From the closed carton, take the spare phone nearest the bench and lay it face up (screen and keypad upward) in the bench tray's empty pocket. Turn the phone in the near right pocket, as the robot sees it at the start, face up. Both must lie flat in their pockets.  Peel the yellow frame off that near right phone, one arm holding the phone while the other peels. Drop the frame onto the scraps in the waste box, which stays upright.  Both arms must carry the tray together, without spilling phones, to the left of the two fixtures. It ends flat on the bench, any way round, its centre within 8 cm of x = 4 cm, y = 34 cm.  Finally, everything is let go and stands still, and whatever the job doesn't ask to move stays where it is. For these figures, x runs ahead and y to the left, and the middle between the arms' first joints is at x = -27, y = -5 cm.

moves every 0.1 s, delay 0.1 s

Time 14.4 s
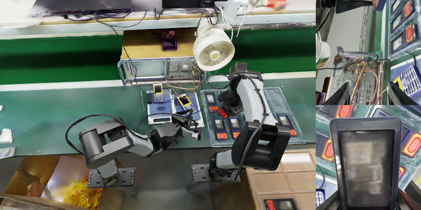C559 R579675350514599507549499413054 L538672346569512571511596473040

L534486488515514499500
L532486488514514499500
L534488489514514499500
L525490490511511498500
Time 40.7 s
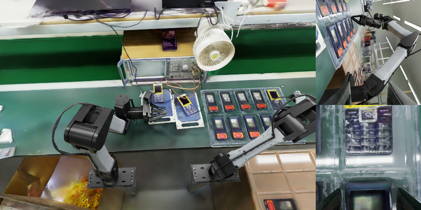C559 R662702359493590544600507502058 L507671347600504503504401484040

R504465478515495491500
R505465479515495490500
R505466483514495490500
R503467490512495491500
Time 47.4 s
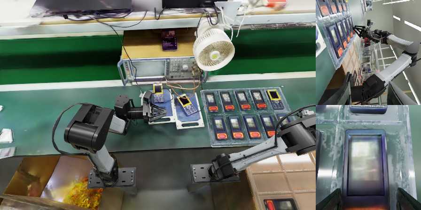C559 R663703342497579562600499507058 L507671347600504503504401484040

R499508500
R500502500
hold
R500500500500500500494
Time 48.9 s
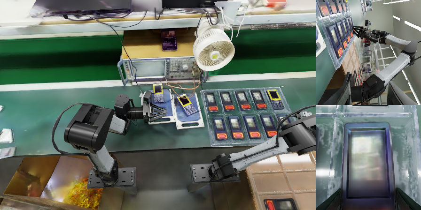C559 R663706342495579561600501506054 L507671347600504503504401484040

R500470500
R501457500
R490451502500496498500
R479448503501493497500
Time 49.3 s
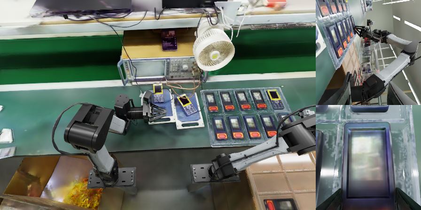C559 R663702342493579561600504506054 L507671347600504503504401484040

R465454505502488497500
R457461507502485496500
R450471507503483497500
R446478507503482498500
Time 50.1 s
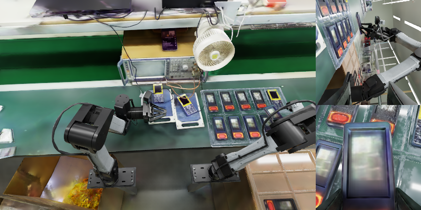C559 R640688345478578558595502533054 L507671347600504503504401484040

R460480505504485496500
R451480506504483497500
R462480505504487498500
R462480504504487498500
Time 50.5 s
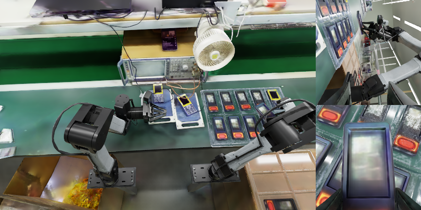C559 R629685347471578556589500546054 L507671347600504503504401484040

R459482503504486498500
R449482504504484498500
R460483503504487498500
R461483502504487498500
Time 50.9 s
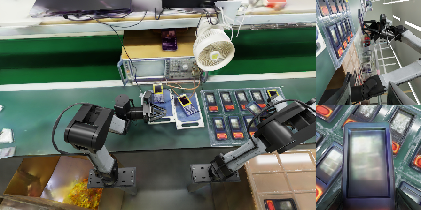C559 R618682349465577553582498557054 L507671347600504503504401484040

R459484502504487499500
R450485501503485499500
R445483502504483499500
R445484501504483499500
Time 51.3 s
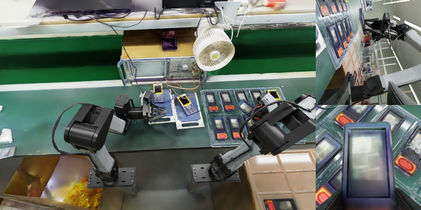C559 R607679350459577550573495568054 L507671347600504503504401484040

R447486500504483500500
R447488499504483500500
R447488498504483500500
R447489497503483500500
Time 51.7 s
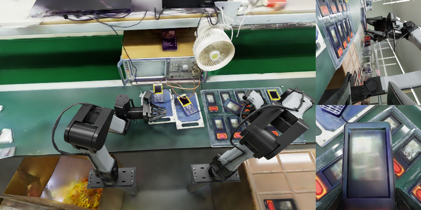C559 R592676351451576543559493580054 L507671347600504503504401484040

R447489497503484500500
R447491496503484500500
R448492495503485500500
R449493494503485500500
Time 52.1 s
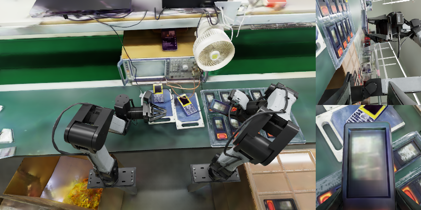C559 R576674351445576535543490590054 L507671347600504503504401484040

R450494495503486501500
R451496495503486501500
R468496497503492501500
R469497497503492500500
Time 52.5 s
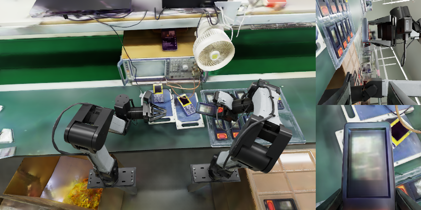C559 R560674350439576524525489596054 L507671347600504503504401484040

R465497498504491500500
R458497497504488500500
R468497497504491500500
R476497499503494500500
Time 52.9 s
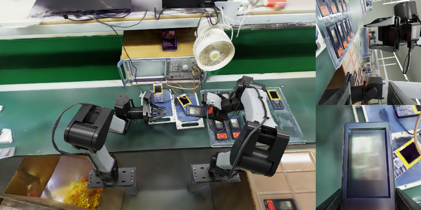C559 R549674349437576517512487599054 L507671347600504503504401484040

R479497499503495500500
R478497499503495500500
R481497498503496500500
R486498498503497500500
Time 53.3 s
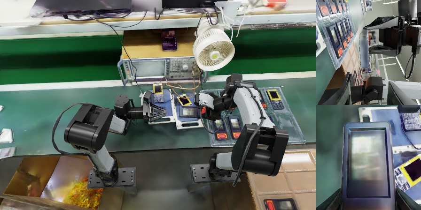C559 R542673348436576513504487599054 L507671347600504503504401484040

R489498498503498500500
R492498498503499500500
R493498498503499500500
R492498498503498500500
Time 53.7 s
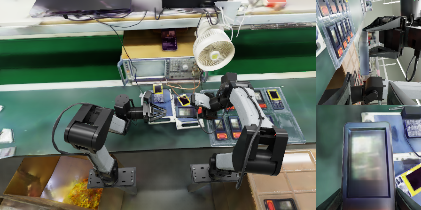C559 R538673348436576511501487599054 L507671347600504503504401484040

R491498497504497500500
R491498497503498500500
R494498498503499500500
R497498498503500500500
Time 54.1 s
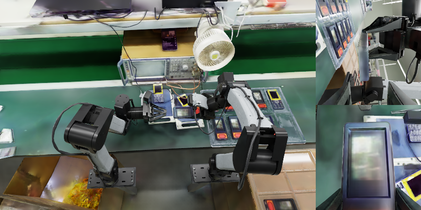C559 R536673348435576509498486599054 L507671347600504503504401484040

R499498498503500500500
R499498498503500500500
R499498498503500500500
R500498498503500500500
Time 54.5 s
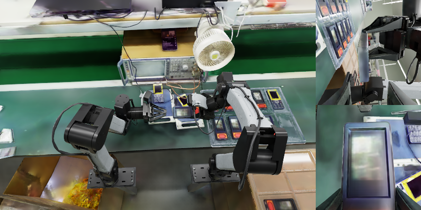C559 R535673348435576509498486599054 L507671347600504503504401484040

R500498498
R500498499
hold
hold
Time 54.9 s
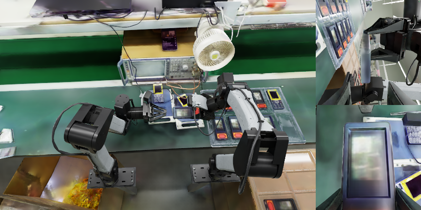C559 R535673348435575511498484599054 L507671347600504503504401484040

hold
L507502500
L515503500501500501500
L521504501
L523505503
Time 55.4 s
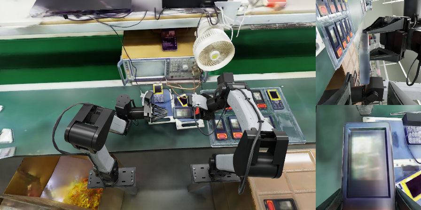C559 R535673348435575511498484599054 L509671346600504502504402483040

L520506506
L515506507
L512505507
L511504507
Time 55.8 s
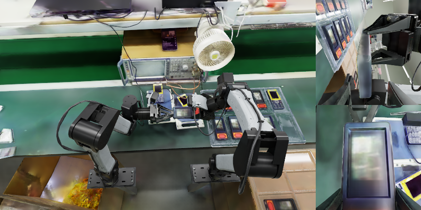C559 R535673348435575511498484599054 L515672346600505501505402482040

L512504506
L512503505
L509503505
L508503505
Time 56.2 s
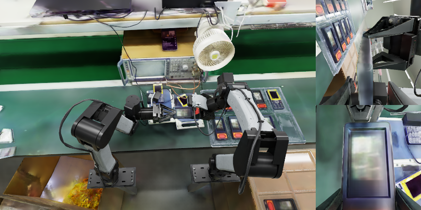C559 R535673348435575511498484599054 L518672346600505502505402482040

L508504505
L507504504
L505504504
L503504504
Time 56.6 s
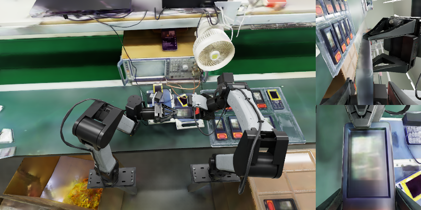C559 R535673348435575511498484599054 L519672346600505502505402482040

L503504504
L503504504
L503504504
L503503503
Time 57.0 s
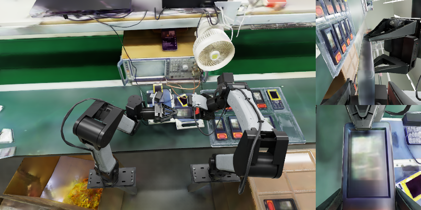C559 R535673348435575511498484599054 L520672347600505503505402482040

L502501501
hold
hold
L500500500501500500494
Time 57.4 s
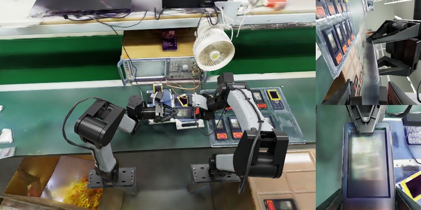C559 R535673348435575511498484599054 L520673348600505503505402483040

L500500500501500500494
L500500500501500500488
L500500500501500500488
L500500500501500500488
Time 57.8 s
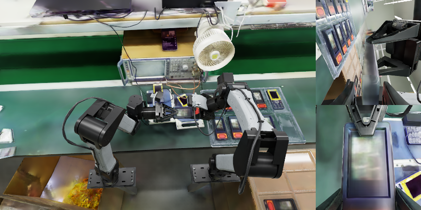C559 R535673348435575511498484599054 L520673348600505503505402483027

L500500500501500500488
L500500500501500500489
L500500500501500500491
L500501500500500500492
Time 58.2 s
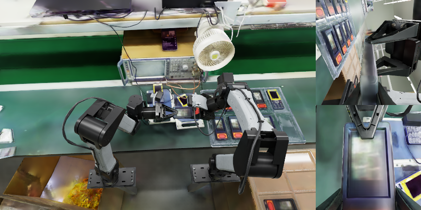C559 R535673348435575511498484599054 L520673348600505503505402483014

L500501500500500500495
L500501500500500500495
L500501500500500500504
hold
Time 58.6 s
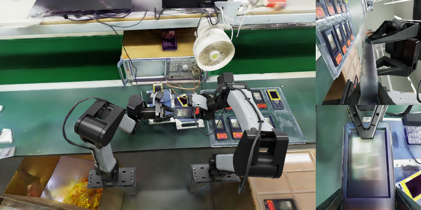C559 R535673348435575511498484599054 L520673348600505503505402482013

hold
hold
R499500499500500500514
R499500499500500500513
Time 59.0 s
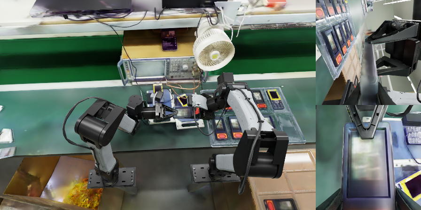C559 R535673348435575511498483599055 L520673348600505503505402482013

R500500499500500500509
hold
R501502499
R501502499
R502493498
R503484497499500501500
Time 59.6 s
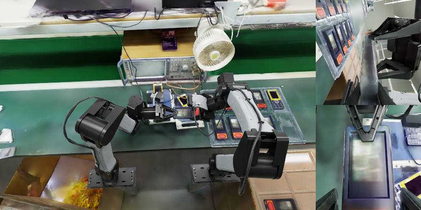C559 R535672347435575511498483599066 L520673348600505503505402482013

R503484498
R506480500
R507481499501500502500
R508480499
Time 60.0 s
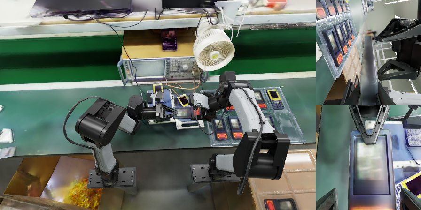C559 R536669346434575510498485599066 L520673348600505503505402482014

R507481499
R506484498501499502500
R505487498
R505489499 L500499500514501500500
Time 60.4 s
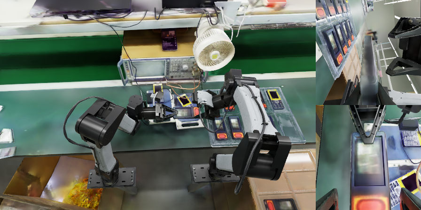C559 R538665346433573511499484599066 L520673348600505503505402482014

R505489500 L500499500529501500500
R506488501501499501500 L500498500542502499500
R505491501 L500497500535502499500
R503494501 L500497500547502499500
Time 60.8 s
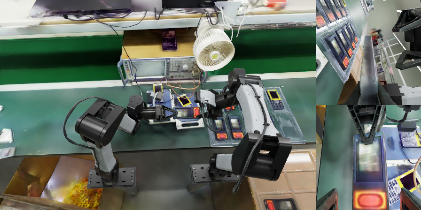C559 R540662345432573511498483599066 L520674348600505503506408461014

R501497502 L500497500559503499500
R501498503 L500497500572503498500
R502498504 L500497500578504498500
R501498503 L500497500582504498500
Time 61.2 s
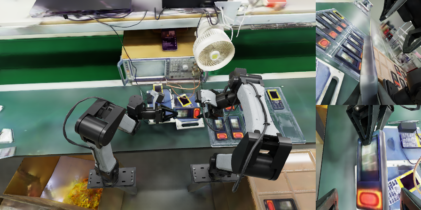C559 R540661345432572511498484599066 L520674348600506503506440420013

R501498502 L500497500584504498500
L500497500584504498500
L500497500584504498500
L500497500584504498500
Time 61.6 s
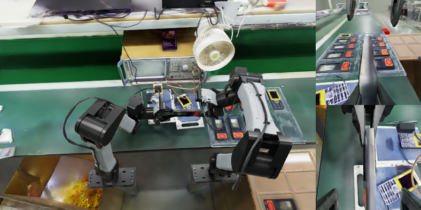C559 R540661346432572511498483599066 L520674348600506503503513401013

L500497500584504498500
L500497500584504498500
L500497500584504498500
L500497500584504498500
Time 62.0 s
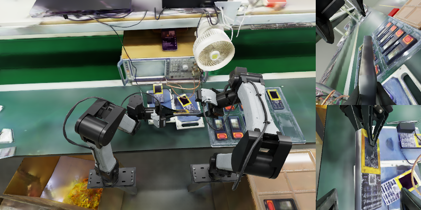C559 R540661346432572511498483599066 L520674347600506504498579439013

L500497500584504498500
L500497500561503498500
L500497500539502499500
L500497500520501499500
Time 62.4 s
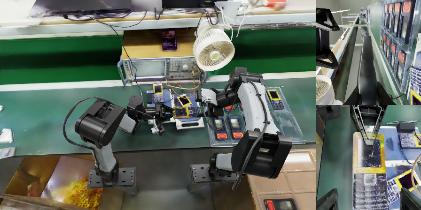C559 R540661346432572511498483599066 L520674347600505504494600504013

L500498500511501499500
L500498500506501499500
L500498500503500499500
hold
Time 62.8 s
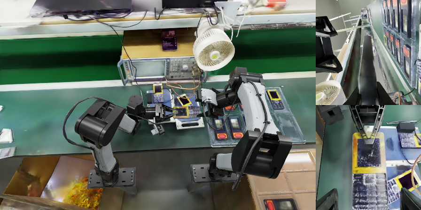C559 R540661346432572511498483599066 L520673347600505504495598517013

hold
hold
hold
hold
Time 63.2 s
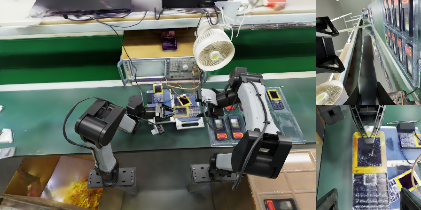C559 R540661346432572511498483599066 L520673348600504504495598519013

hold
R498509502
R497517504
R497518503500500501500
R497521504
R496519505
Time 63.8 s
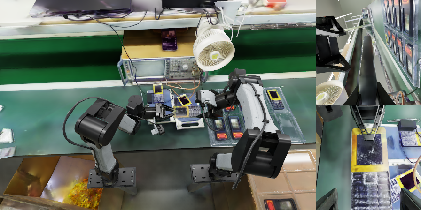C559 R540664346432572511498484599066 L520673348600504504495598518013

R495519505
R495517504
R495514504
R496513503
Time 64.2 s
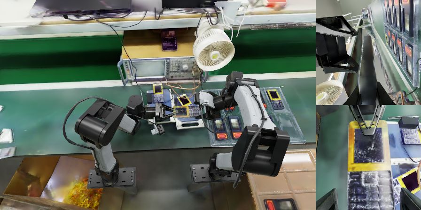C559 R540668347432572511498483599066 L520673348600504504495598518014

R496513502
R496514501
R496513501
R496511501
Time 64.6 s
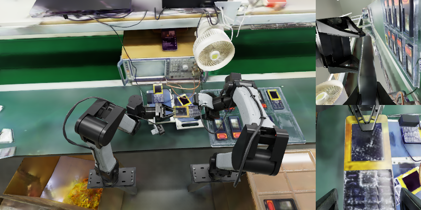C559 R539671348432572512499483599066 L520673348600504504495598518014

R497508500
R497506499
R496506499
R496506498
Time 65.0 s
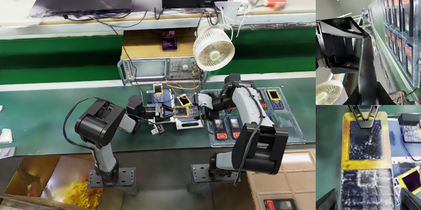C559 R539672349432572512499482598066 L520673348600504504495598518014

R496506498
R497504498
hold
hold
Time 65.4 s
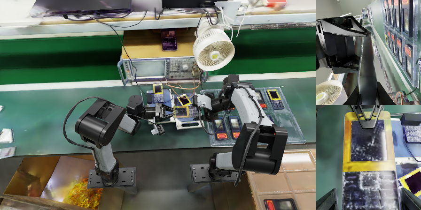C559 R539673348431572511498483599066 L520673348600504504495598518014

R500500500499500500460
R500500500499500500460
R500500499499499500460
R500500499499500500460
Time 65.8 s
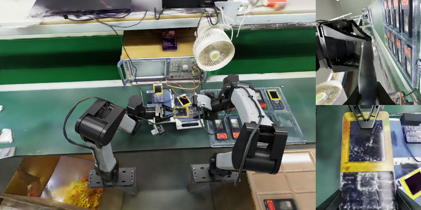C559 R538674348431572511498483599054 L520673347600504503495598517014

R500499499499500500460
hold
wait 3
L500499501501500500540
L500499501501500500540
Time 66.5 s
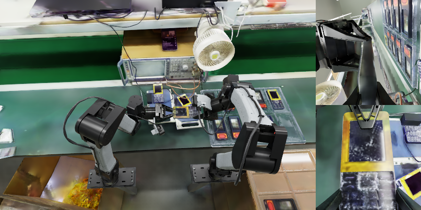C559 R538674348431572511498484599054 L520673347600504503495598517022

L500499501501500500534
R501498502 L500499501501500500511
R501499503 L500499501501500500506
R501499503
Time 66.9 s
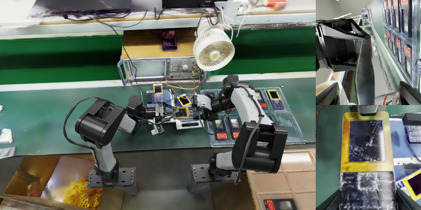C559 R538674348431572509498485599054 L520673347600504503495598518063

R501500502
hold
L493499501
L485499501
L472498500
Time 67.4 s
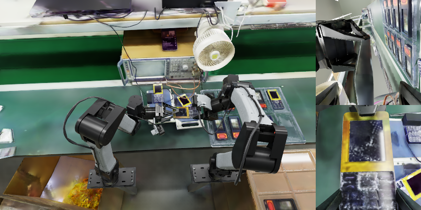C559 R538674348431572510498485599054 L520673348600504504495598518063

L463498497
L470499493
L484500490476503500500
L495502490453503500500
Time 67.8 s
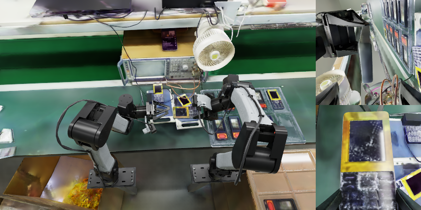C559 R538674348431572510498485599054 L510672350600504507495598518063

L498502491434501501500
L498502492424500501500
L498501493419499501500
L498501494417499501500
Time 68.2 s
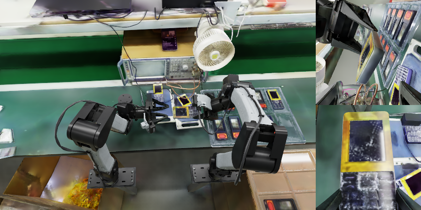C559 R538674348431572510498484599054 L510672349600505505498593464063

L499501494416498501500
L499501494415498501500
L499495494438496507500
L499489493461495514500
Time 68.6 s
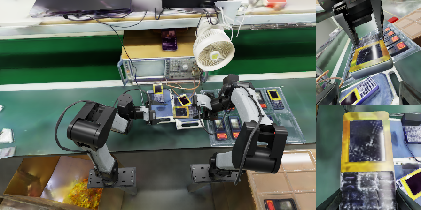C559 R538674348431572510498484599054 L510673348600506504502543410063

L500484494480494520500
L501491495487494525500
L502511492486494529500
L501521491486493531500
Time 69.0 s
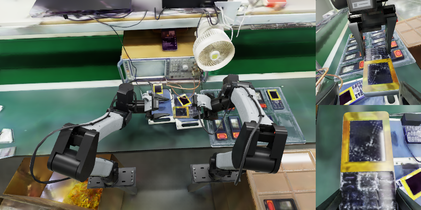C559 R538674348431572510498484599054 L511661349598519508503528404063

L501521490489494529500
L500516491493495525500
L500510494496495521500
L499507496497496516500
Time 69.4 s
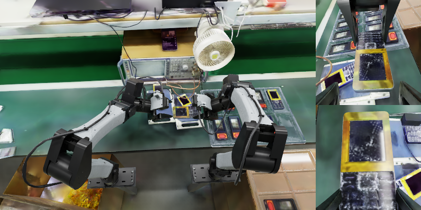C559 R538674348431572510498484599054 L514664347590543509501519402063

L500503497499497514500
L502501498500497513500
L502500499500498509500
L500501500500499506500
